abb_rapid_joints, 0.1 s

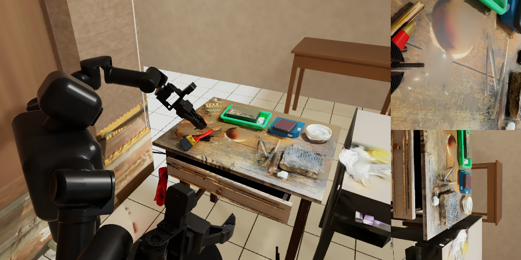R joints 22 -31 -96 -147 -52 77 65, 261 -447 235, 90 35 -26, 37 -93 2, 94. L joints 73 134 73 -89 92 34 -9, 620 105 73, 49 -57 -66, -76 -65 1, 11. Camera -58 -822 765, 48 70 -53, 82 -57 0
T_ROB_R: MoveAbsJ [22.1,-30.6,-96.1,-147.1,-51.9,77.4,64.7], vmax, fine, tool0;
T_ROB_R: g_MoveTo 94.4;
T_ROB_L: MoveAbsJ [72.7,133.9,72.9,-89.2,92.4,33.9,-9.2], vmax, fine, tool0;
T_ROB_L: g_MoveTo 10.6;

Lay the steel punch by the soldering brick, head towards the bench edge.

T_ROB_L: MoveAbsJ [70.3,140.7,76.8,-88.6,106.3,40.7,8.0], vmax, fine, tool0;
T_ROB_L: g_MoveTo 0.0;
